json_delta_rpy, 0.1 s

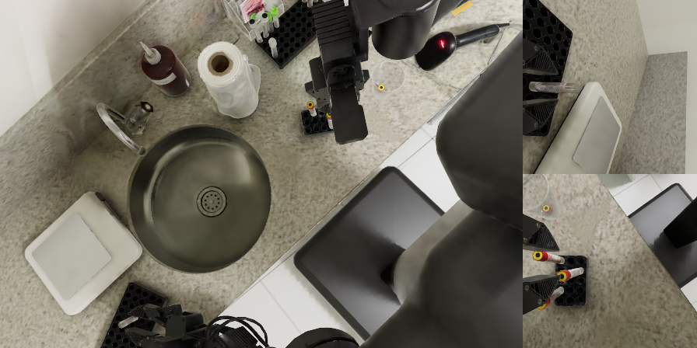R 287 -65 136, -6 -5 -100, 55 83 -7, 27. L 253 549 63, 68 63 -38, 68 -73 -1, 29. Camera 139 145 873, 20 -1 -98, -67 -73 -13

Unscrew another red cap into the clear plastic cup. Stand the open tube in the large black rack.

{"right": {"position": {"x": 0.4, "y": 2.9, "z": 0.3}, "rotation": {"roll": 0.1, "pitch": 0.0, "yaw": -0.9}}, "left": {"position": {"x": -1.8, "y": -1.9, "z": 1.1}, "grip": 0.29}}
